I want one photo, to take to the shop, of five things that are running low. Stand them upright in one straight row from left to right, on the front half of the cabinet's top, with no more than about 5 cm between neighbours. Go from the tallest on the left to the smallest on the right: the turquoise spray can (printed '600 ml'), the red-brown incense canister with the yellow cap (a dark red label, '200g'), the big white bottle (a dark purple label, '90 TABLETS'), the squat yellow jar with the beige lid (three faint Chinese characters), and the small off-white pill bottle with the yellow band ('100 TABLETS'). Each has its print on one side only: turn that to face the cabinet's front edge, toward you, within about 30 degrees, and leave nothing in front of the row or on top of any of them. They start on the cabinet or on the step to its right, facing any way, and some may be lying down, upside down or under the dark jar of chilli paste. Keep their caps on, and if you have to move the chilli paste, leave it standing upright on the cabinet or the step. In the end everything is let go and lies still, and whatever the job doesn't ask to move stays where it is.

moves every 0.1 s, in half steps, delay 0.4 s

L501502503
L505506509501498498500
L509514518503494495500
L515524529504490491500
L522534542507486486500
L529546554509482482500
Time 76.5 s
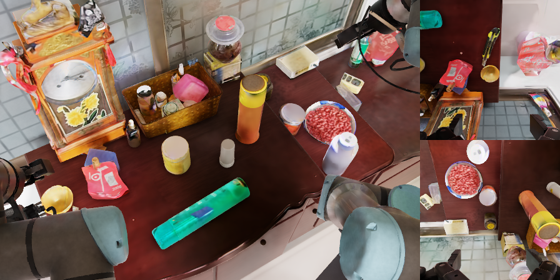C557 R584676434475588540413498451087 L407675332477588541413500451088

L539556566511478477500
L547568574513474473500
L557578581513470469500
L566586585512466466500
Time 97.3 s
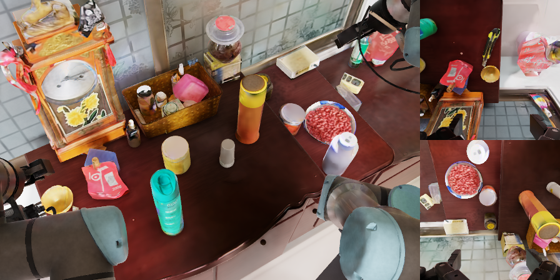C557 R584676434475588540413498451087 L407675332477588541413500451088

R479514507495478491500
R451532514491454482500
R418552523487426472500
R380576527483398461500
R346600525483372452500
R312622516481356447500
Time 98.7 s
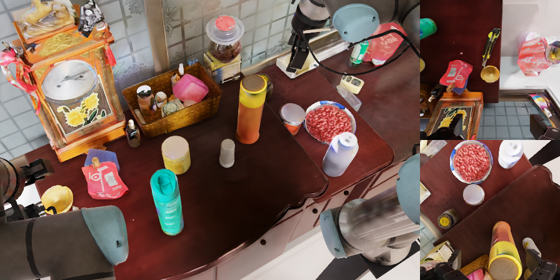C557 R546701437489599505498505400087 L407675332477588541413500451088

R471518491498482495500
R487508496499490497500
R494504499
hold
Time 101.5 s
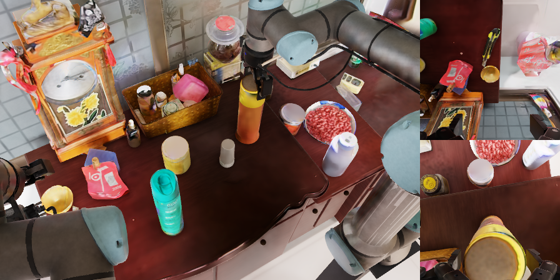C557 R529725434500600500535500406087 L407675332477588541413500451088

hold
R500500500500500500460
R501500498500500500460
R501492498500500500460
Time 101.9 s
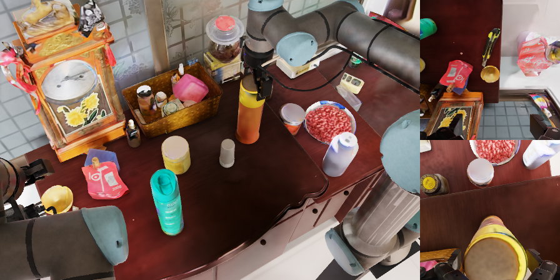C557 R529725434500600500534500406076 L407675332477588541413500451088

R500486500500500500460
R500474500500482500490
R500462500500466500490
R506450483500450500490
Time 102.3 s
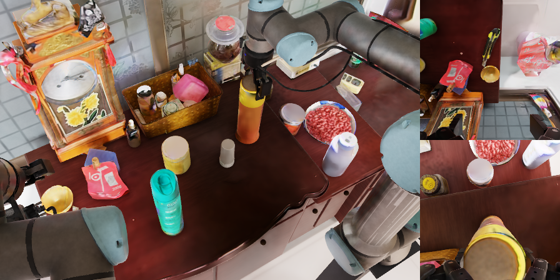C557 R529725434500600500534500406075 L407675332477588541413500451088

R513442464500440500490
R525428430500434500490
R534416403502432501490
R542408380502430501490
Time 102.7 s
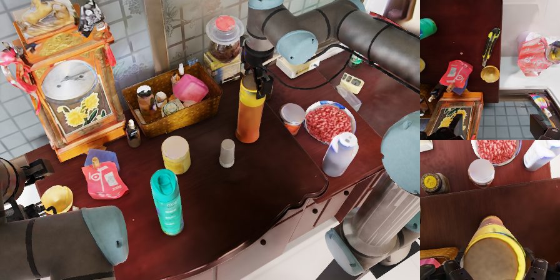C557 R530722434500600500541500409075 L407675332477588541413500451088

R547406367500430500490
R550402360500430500490
R552402356500430500490
R549404362500430500490
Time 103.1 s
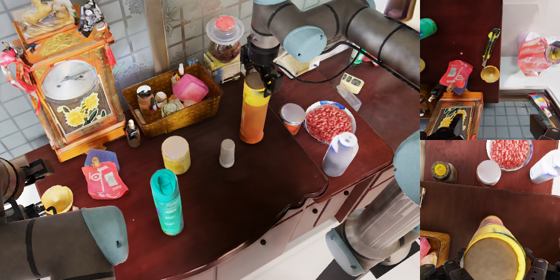C557 R533714425500600500564500423075 L407675332477588541413500451088

R547408365500430500490
R542422385500430500490
R535434404500430500490
R523452434500410500490
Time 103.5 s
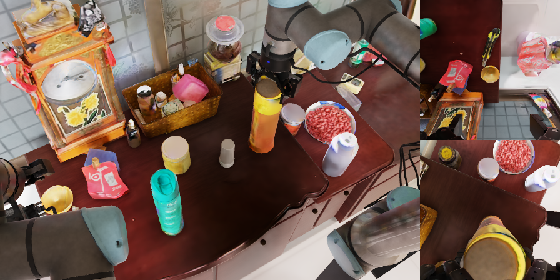C557 R538702409500600500583500445075 L407675332477588541413500451088

R516468459500390500490
R507482477500372500490
R503488488500360500490
R503492495500354500490
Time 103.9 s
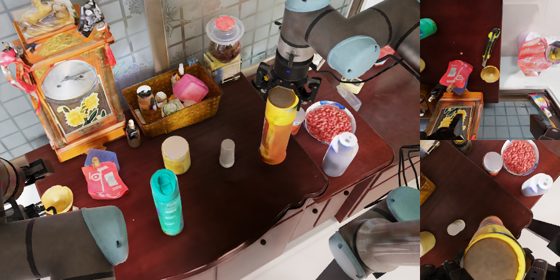C557 R543694396500600500596500471075 L407675332477588541413500451088

R501494498500350500490
R501496498500386500490
R500496500501422503490
R500496500501454503490
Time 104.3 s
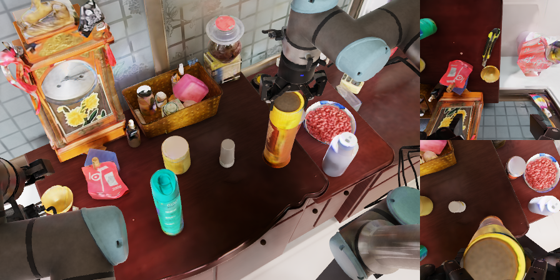C557 R544692393500600499597500524075 L407675332477588541413500451088

R500496500501478503490
R500498500500490500490
hold
hold
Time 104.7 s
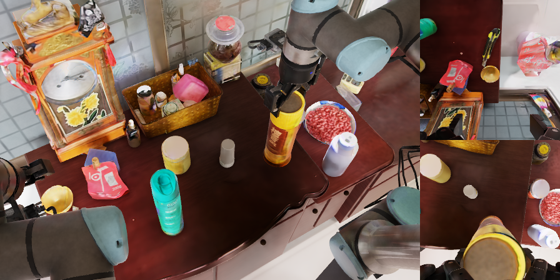C557 R544691393500600500577500564075 L407675332477588541413500451088

hold
hold
hold
hold
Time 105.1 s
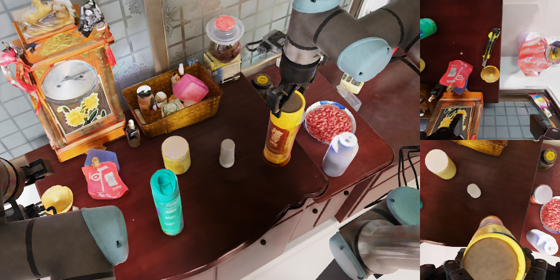C557 R544691393500600500574500568075 L407675332477588541413500451088

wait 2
R489506499500492500490
R458520495500472500490
R412542484499442502490
R362568464501408503490
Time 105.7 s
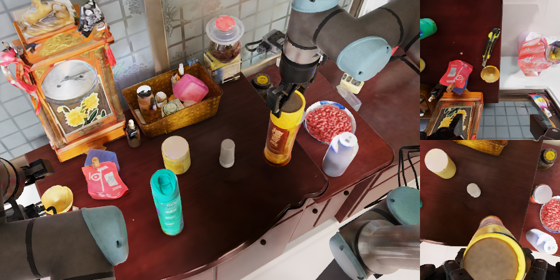C557 R544691393501600500574500567075 L407675332477588541413500451088

R316596435499378502490
R288622400500358500490
R330602411500384500490
R331612385500382500490
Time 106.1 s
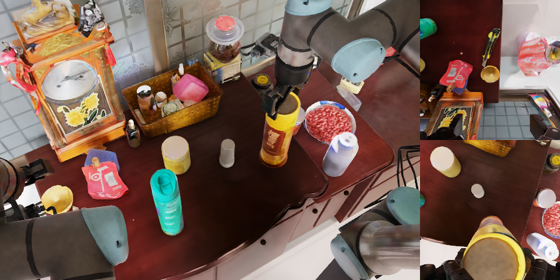C557 R538694392501600500563500577075 L407675332477588541413500451088

R343612371500386500490
R357610364500390500490
R385594380500410500490
R423568412500436500490
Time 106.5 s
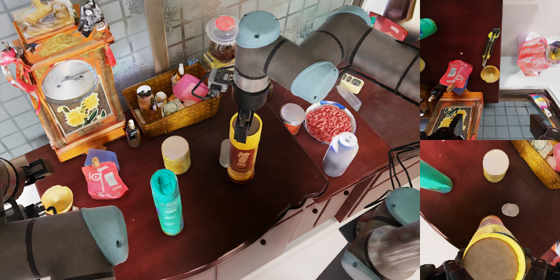C557 R515706383500600500516500599075 L407675332477588541413500451088

R455542445500462500490
R477524469500480500490
R489512486500490500490
R496508494
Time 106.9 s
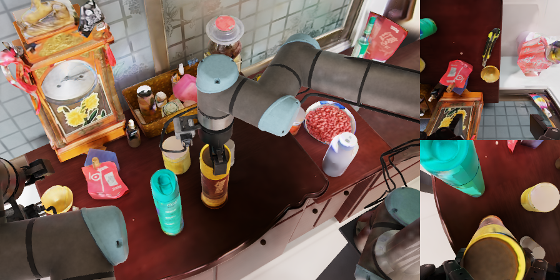C557 R499718368500600500474500597075 L407675332477588541413500451088

R499504497
hold
hold
hold
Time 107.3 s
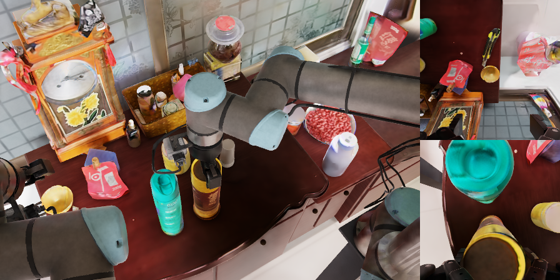C557 R496721364500600500467500594075 L407675332477588541413500451088

hold
hold
R497506501
R494512499
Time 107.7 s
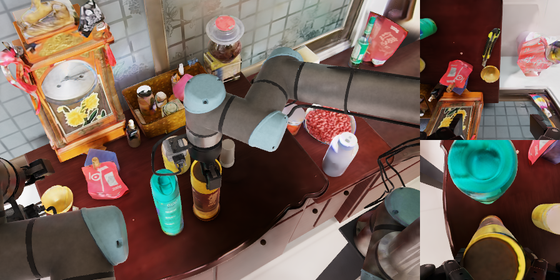C557 R496721364500600500466500594075 L407675332477588541413500451088

R492516498
R490520497
R492518498
R495516497
R496512498
R498510499
R498506499500500500514
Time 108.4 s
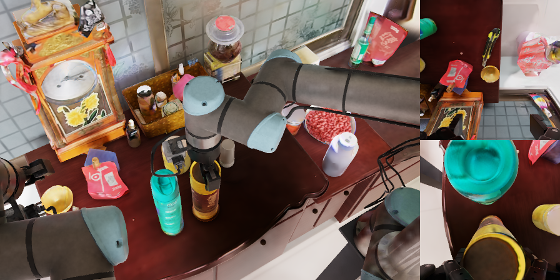C557 R495723364500600500466500594075 L407675332477588541413500451088

R500504500500500500513
R500500500500500500513
R500500500500500500513
R500494500500500500512
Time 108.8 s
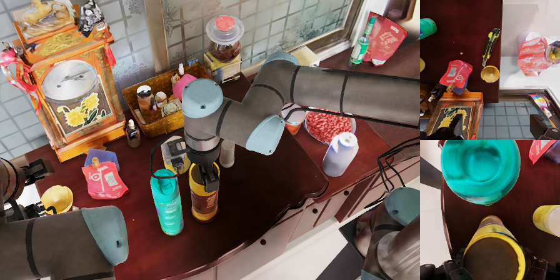C557 R495725364500600500466500594075 L407675332477588541413500451088

R500488500
R500476500
R500466500
R500446500
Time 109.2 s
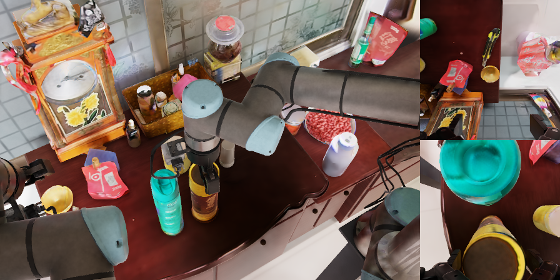C557 R495725364500600500466500594087 L407675332477588541413500451088

R500430500
R514416511
R530408526
R541416535
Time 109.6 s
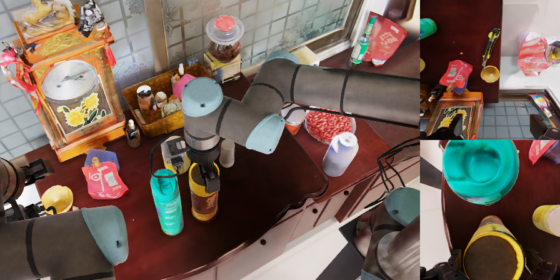C557 R495722364500600500466500594087 L407675332477588541413500451088

R546428542
R537450534
R524468523
R515482514
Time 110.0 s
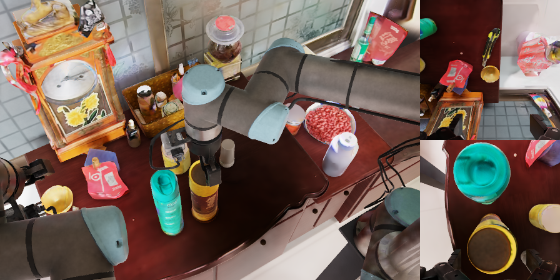C557 R497713365500600500466500594087 L407675332477588541413500451088

R508490506
R505494504
R502494501
R502496501
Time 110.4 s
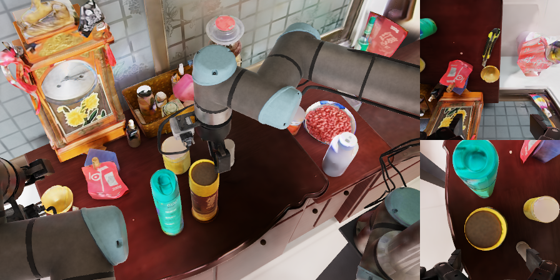C557 R501707369500600500466500594087 L407675332477588541413500451088

hold
hold
hold
hold
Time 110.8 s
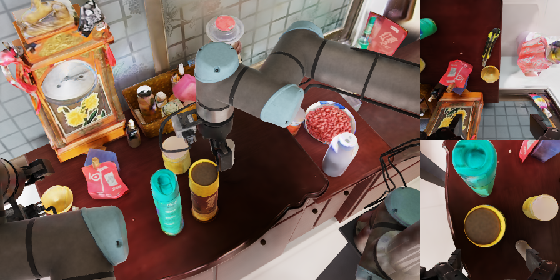C557 R501707369500600500466500594087 L407675332477588541413500451088

hold
R503504508500502500500
R514510527500510500500
R532520558500520500500
R557534594500534500500
R585548628500550500500
R616562656500564500500
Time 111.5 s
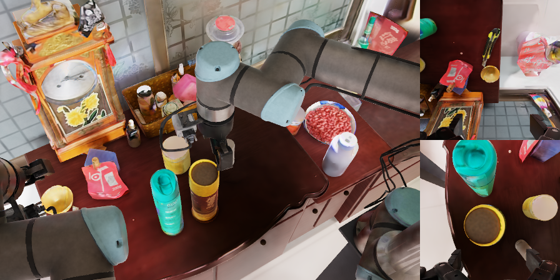C557 R502706370500600500466500594087 L407675332477588541413500451088

R649574674500576500500
R679586682500588500500
R648568640500570500500
R669576633500576500500
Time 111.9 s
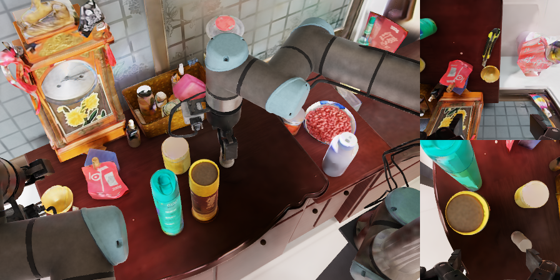C557 R509710382500600500481500598087 L407675332477588541413500451088

R689582623500582500500
R720594620500592500500
R679578589500576500500
R694584576500580500500
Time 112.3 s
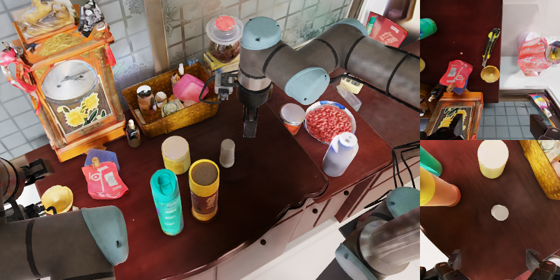C557 R528719402500600500513500599087 L407675332477588541413500451088

R703588558500584500500
R718596545500592500500
R727602527500598500500
R718602508500596500500
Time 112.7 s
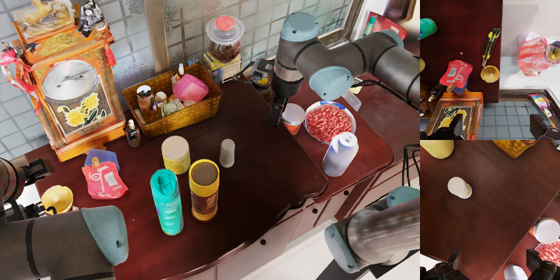C557 R551729416500600500546500589087 L407675332477588541413500451088

R699598492500592500500
R674590480500582500500
R645578472500572500500
R611564472499558502500
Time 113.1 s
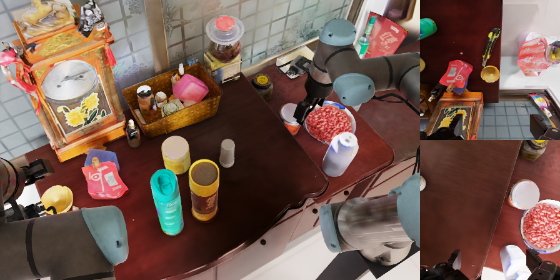C557 R577740421500600500576500566087 L407675332477588541413500451088

R578546476499542502500
R549530481499528502500
R528518489500516500500
R514510494500508500500
